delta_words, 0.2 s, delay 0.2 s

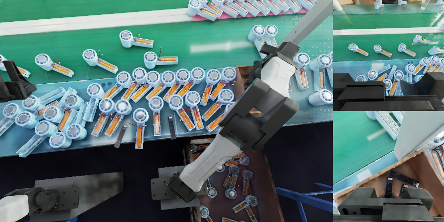R 358 654 327, 18 91 37, 90 -1 -43, 22. L -442 458 221, -5 71 70, 100 1 7, 74. Camera 671, 0 95 32, 100 0 0

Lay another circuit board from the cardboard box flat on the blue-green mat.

R right 2 down 4 near 3 tipnear 1 close 10 L right 0 tipaway 0
